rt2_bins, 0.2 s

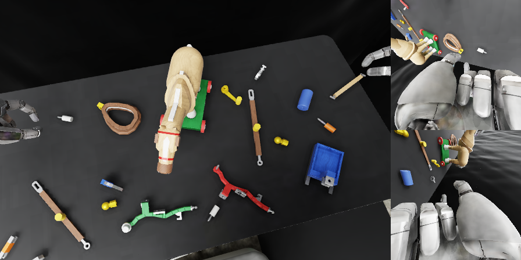R 490 -405 247, 17 85 -49, -66 47 59, 40, tips -43 -76 196, -40 -125 196, -18 -80 94, 2 -81 88, 23 -81 82. L 552 358 166, 0 -41 -91, 90 39 -17, 23, tips -39 85 193, -39 116 194, -17 77 97, 3 78 91, 24 78 85. Camera 265 36 727, 33 -7 -94, -21 -98 0

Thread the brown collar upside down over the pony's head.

0 128 128 128 128 128 128 146 128 128 128 128 128 128 128 128 128 128 128 128 128 128 128 143 113 114 162 122 98 192 128 128 128 128 128 128 128 128 128 128 128 128 128 128 128
